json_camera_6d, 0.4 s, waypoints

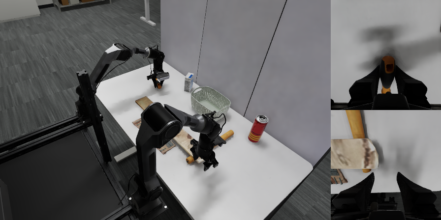R 152 222 902, -2 74 67, 57 56 -61, 56. L -48 -164 1419, -1 75 66, -94 22 -27, 34. Camera 840, 1 -74 -67
{"right": {"position": [0.152, 0.222, 0.902], "rotation": [0.824, -0.369, 0.431, 0.567, 0.558, -0.607], "gripper": 0.056}, "left": {"position": [-0.048, -0.164, 1.419], "rotation": [0.349, 0.624, -0.700, -0.937, 0.221, -0.270], "gripper": 0.034}}

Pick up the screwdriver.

{"right": {"position": [0.153, 0.222, 0.902], "rotation": [0.824, -0.369, 0.430, 0.567, 0.557, -0.607], "gripper": 0.056}, "left": {"position": [-0.044, -0.212, 1.373], "rotation": [0.348, 0.642, -0.683, -0.936, 0.270, -0.224], "gripper": 0.015}}
